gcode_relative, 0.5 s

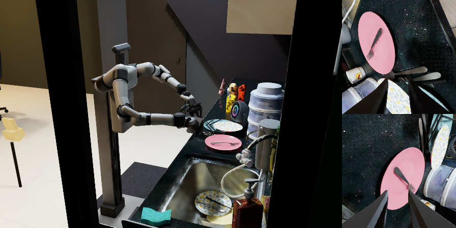R 565 -51 118, 23 67 -71, 23 67 71, 27. L 503 163 117, 54 -39 -74, -61 43 -67, 28. Base. Camera 945 -1652 827, -31 89 -34, 94 33 0

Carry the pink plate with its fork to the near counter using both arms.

T1 G91 G1 X0.0 Y0.0 Z0.0 A0.0 B0.0 C0.0 S28.0
T2 G91 G1 X0.0 Y0.0 Z0.0 A0.0 B0.0 C0.0 S28.3
M100 (base) 25.0 -4.4 0.0
